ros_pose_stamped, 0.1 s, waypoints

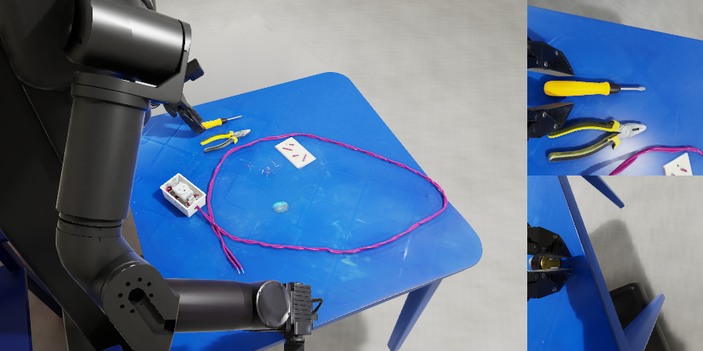R 190 -377 22, 13 32 -94, -92 39 0, 15. L 178 300 22, 47 0 -88, -1 -100 0, 38. Camera -17 -745 1040, 23 59 -77, 93 -36 0
right_pose: {position: {x: 0.1903, y: -0.3771, z: 0.0221}, orientation: {x: -0.546, y: 0.820, z: 0.096, w: 0.145}}
right_gripper: {position: 0.0149}
left_pose: {position: {x: 0.1776, y: 0.3002, z: 0.0216}, orientation: {x: 0.971, y: -0.003, z: 0.240, w: 0.001}}
left_gripper: {position: 0.0379}

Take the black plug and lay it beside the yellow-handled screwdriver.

right_pose: {position: {x: 0.1939, y: -0.3678, z: 0.0421}, orientation: {x: -0.549, y: 0.818, z: 0.095, w: 0.144}}
right_gripper: {position: 0.0000}
left_pose: {position: {x: 0.1833, y: 0.2872, z: 0.0416}, orientation: {x: 0.970, y: -0.002, z: 0.241, w: 0.002}}
left_gripper: {position: 0.0385}
